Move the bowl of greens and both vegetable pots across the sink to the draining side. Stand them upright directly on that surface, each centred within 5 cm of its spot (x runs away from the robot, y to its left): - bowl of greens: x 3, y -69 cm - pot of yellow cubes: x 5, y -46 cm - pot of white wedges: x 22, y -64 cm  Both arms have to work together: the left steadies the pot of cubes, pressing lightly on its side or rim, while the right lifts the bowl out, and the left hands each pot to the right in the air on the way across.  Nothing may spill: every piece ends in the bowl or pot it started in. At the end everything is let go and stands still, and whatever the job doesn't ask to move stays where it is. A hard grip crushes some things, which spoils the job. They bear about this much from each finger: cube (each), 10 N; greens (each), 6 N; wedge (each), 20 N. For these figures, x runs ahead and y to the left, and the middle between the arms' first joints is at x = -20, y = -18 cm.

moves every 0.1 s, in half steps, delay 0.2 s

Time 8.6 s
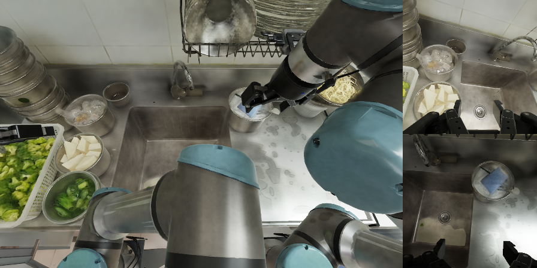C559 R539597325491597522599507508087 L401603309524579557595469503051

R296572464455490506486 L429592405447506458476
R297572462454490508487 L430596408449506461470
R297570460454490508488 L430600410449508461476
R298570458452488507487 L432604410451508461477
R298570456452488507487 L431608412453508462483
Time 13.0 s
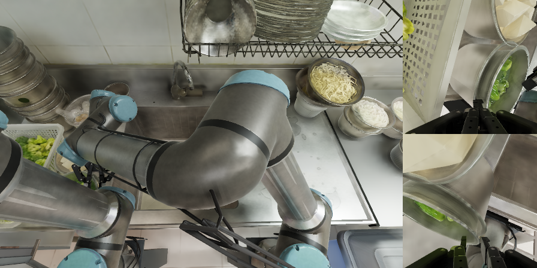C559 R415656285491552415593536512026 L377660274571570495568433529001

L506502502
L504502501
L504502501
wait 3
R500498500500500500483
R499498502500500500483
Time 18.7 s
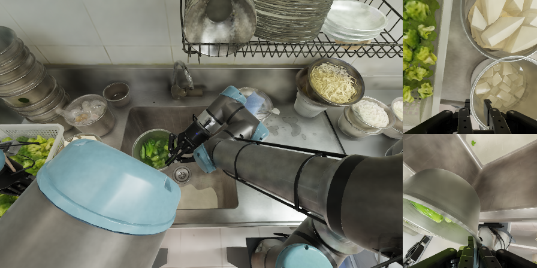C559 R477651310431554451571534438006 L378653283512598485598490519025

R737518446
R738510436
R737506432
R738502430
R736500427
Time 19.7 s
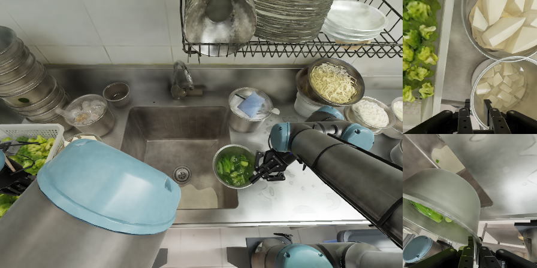C559 R549656295431554452570533437006 L377653283512598485598491519025

R740504443
R741506449
R743508454
R744512460
R745514463
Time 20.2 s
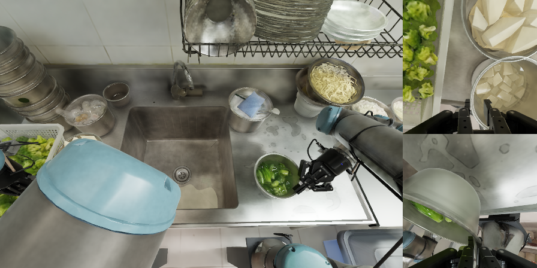C559 R585657287431554452570533437006 L377653283512598485598491519025

R733516468498500499494
R722518471
R679538476
R643558480
R593566487
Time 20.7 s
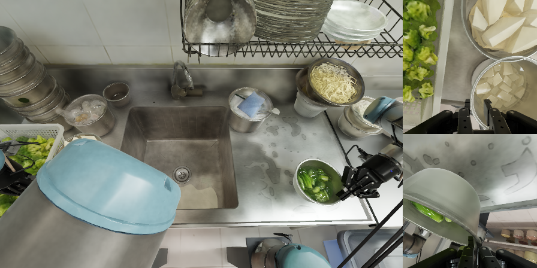C559 R620658283431554452570533437006 L377653283512598485598491519025

R557566491
R530552496
R515538498
R507526498
R502518499
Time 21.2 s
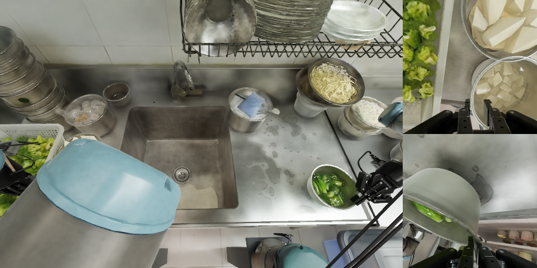C559 R635667281431554452570533437006 L377653283512598485598491519025

R501512498
R499508498
R499506498
R499504498
hold
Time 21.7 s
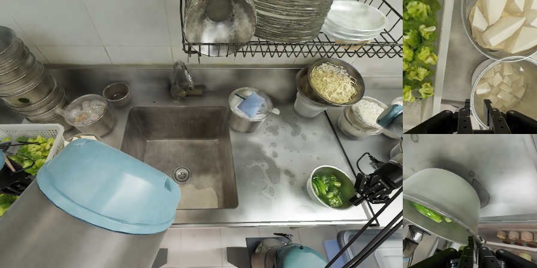C559 R635669281431554452570533437006 L377653283512598485598491519025

hold
hold
hold
hold
R500502500498500499518 L502510499
R502502499498500499518 L503522497
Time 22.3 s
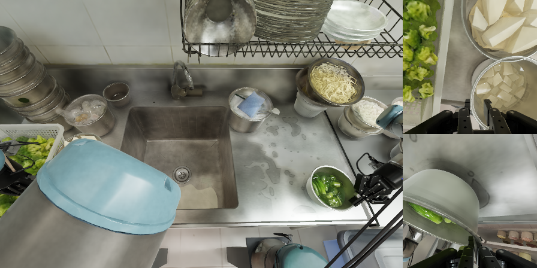C559 R635669280431554452570533437005 L377653283512598485598491519025

R502502499498500499518 L506542493
R502502499498500499518 L509560490498500501500
R505490497500500500506 L510572488
R505480495 L510578486
R511454491 L508568488500500500491
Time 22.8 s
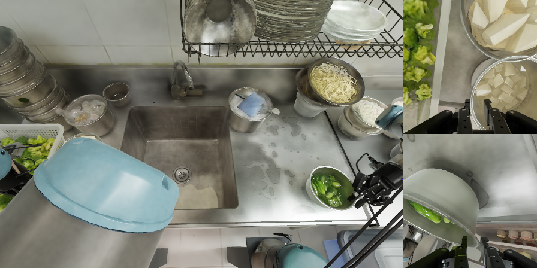C559 R635670280431553451570532436023 L378657283512598485598491519025

R516430488 L507554491500500500491
R510412486 L504536493500500500476
R504402487502498499500 L501522496500500500476
R467414499508494494500 L501512498500500500481
R435428511513488491500 L501506498500500500485
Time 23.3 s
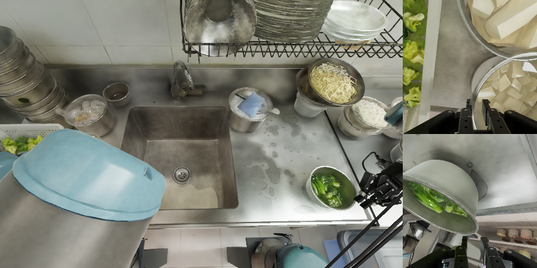C559 R637663279431553451570532436023 L379666281512598485598491519018

R391442525518484486500 L501496498500500500493
R359452537523480486500 L501484498500500500495
R349460541525478484500 L504464495500500500495
R347466540525478484500 L504444493500500500495
R374474533520482487500 L514426485
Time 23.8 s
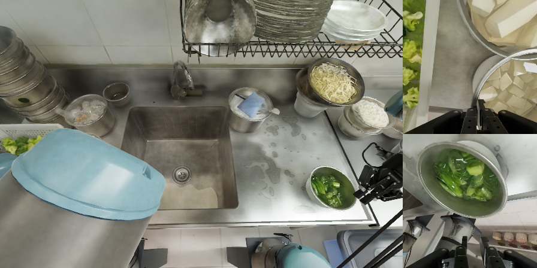C559 R626652281437560451575533443023 L380667281512598485598492519006

R402480524515486490500 L525416478
R436488515510492494500 L528424475
R460492510507496498500 L528436475
R478496504 L520456481
R489496503 L512472487
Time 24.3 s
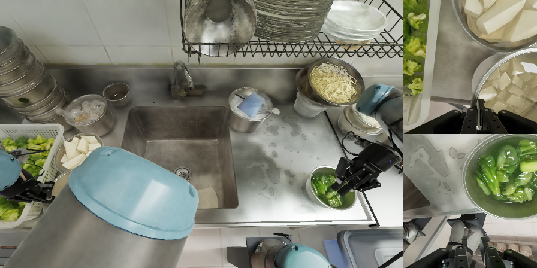C559 R609648286445569452582532453023 L382657279512598485598491519005

R494498500 L504484493
R496498501 L501490496
L499496498
hold
hold
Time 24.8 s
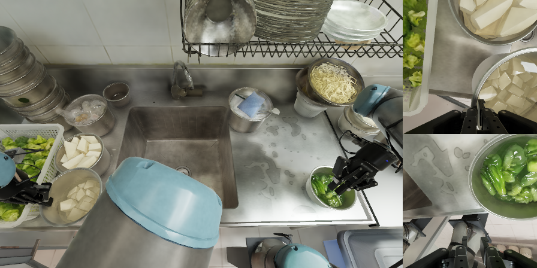C559 R607648286446569453582533454023 L384652277512598485598491519005

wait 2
R489498503501498498500 L508502508
R477496506503496497500 L519500514
R445490518508492494500 L552500529500502500495
R413484528513488491500 L581498544
R381476537516486488500 L616498560501504498495
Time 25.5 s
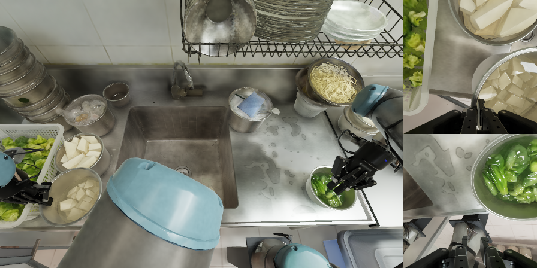C559 R605647287446570453583533455023 L385652277511598485598492519005

R358472545520482487500 L642496573
R345468548523480486500 L660496580501506498495
R336468550523480484500 L670496583501506498495
R334466551525478484500 L676496583498506499495
R332466550525478484500 L681494582498506499495
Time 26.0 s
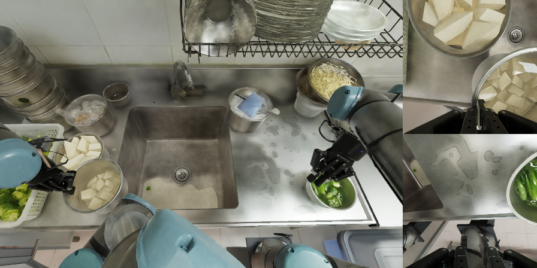C559 R588644293455577455588531464023 L401651287511598485598491517005

R330466552525478484500 L681494580498506499495
R330466552525478484500 L684494579500506500495
R328464551525478484500 L684494577500506500495
R328464551525480484500 L684494577500506500495
R328464551525480484500 L673494571
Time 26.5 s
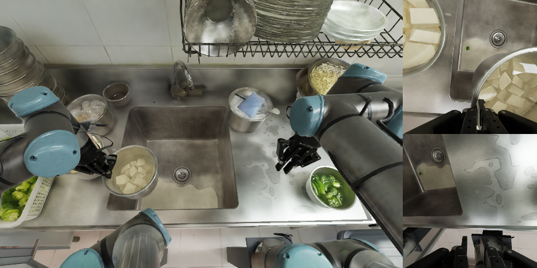C559 R563639301467586461594527479023 L428651300511598484599491514005

R330464552525480484500 L662494566501506498495
R329464554525478484500 L631494551
R329464554525478484500 L601496539
R327464553525478484500 L568498525
R327464555525478484500 L542498514
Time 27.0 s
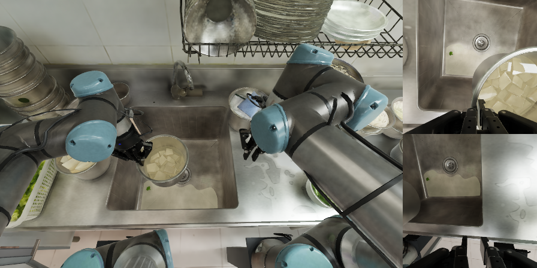C559 R537634309478593470598520493023 L452650310511598484599491511005

R328476551523480484500 L523498508
R326488549523480486500 L512498503
R349518534518484488500 L506498502
R371542522515488490500
R409548512510492494500
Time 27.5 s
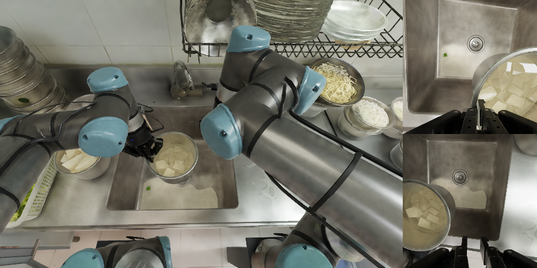C559 R512629317489597480599512506023 L458650313511598484599491510005

R441546504507496496500
R466534501
R482522499
R492514500
R496508501
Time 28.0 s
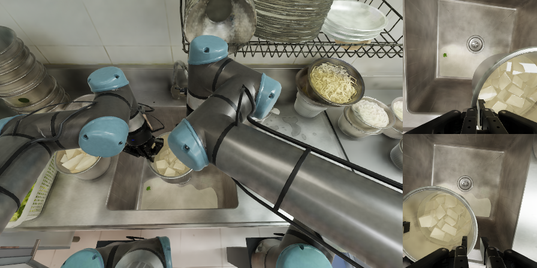C559 R498635319493599485599509510023 L459650313511598484599491510006

R498504501
hold
hold
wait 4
R501508502
R501518504
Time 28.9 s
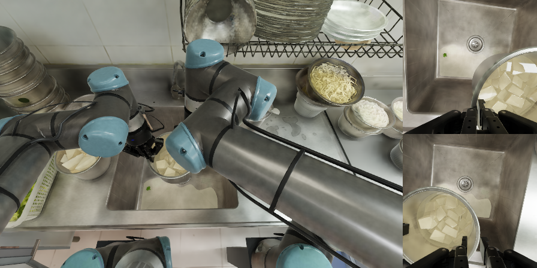C559 R497636319494599485599508510023 L459649313511598484599491510006

R501540504
R501560504
R500570500
R499576496
R500566494498500499491
R500552494498500499491
